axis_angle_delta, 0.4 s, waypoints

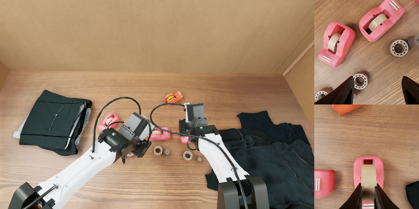R 413 -195 98, 52 4 -85, 4 -100 -2, 15. L 326 6 127, 32 -23 -92, -60 -80 -1, 57. Camera 68 -48 889, 49 -1 -87, 0 -100 2

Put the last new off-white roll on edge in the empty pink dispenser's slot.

right position: -0.2 -0.1 -1.4; rotation: -0.41 0.91 -0.01 2.0; gripper: 0.8
left position: 0.0 0.0 0.0; rotation: -0.66 -0.75 0.06 0.1; gripper: 5.8
